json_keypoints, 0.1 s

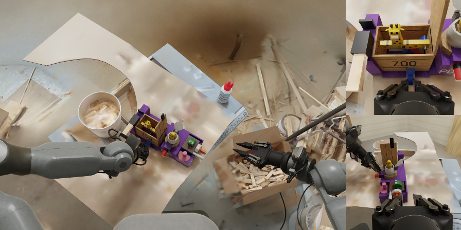R 393 -288 185, 48 69 -54, 82 -58 0, 25. L 462 49 23, 46 -23 -86, -54 -84 -7, 12. Camera 70 -43 1113, 44 -2 -90, -3 -100 1
{"right": {"points": [335.4, -370.1, 250.1, 374.7, -274.7, 184.8, 411.6, -300.7, 184.7]}, "left": {"points": [406.7, 76.9, 125.4, 453.1, 35.7, 21.4, 470.7, 62.7, 23.6]}}

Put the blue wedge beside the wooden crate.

{"right": {"points": [335.4, -370.1, 250.0, 374.9, -274.8, 184.8, 411.4, -300.5, 184.6]}, "left": {"points": [408.6, 75.7, 125.5, 451.6, 29.9, 20.8, 475.9, 67.2, 24.1]}}
